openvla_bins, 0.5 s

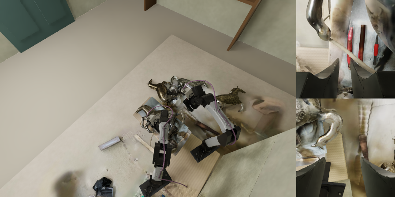R 325 61 1171, -25 13 96, 72 -63 28, 60. L 88 265 1234, -27 34 90, 60 -67 44, 18. Camera 1257, 0 -49 -87

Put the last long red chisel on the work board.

128 128 128 128 128 128 177 99 145 75 127 127 127 127
